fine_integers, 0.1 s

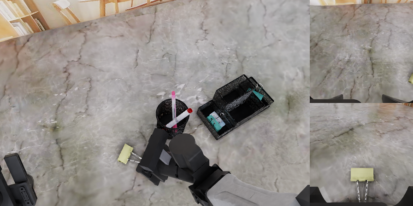R 321 -20 11, 53 68 -50, 79 -62 0, 47. L 299 251 198, 71 0 -70, 0 -100 0, 74. Camera 147 1 742, 42 -12 -90, -27 -96 0
32054,-1977,1141,-21545,-10484,-12455,4685,29905,25124,19797,-28986,-18,-12092,7400

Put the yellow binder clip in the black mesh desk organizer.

32229,-1752,1140,-21539,-10496,-12455,4639,29882,25118,19797,-28966,-20,-12109,7400
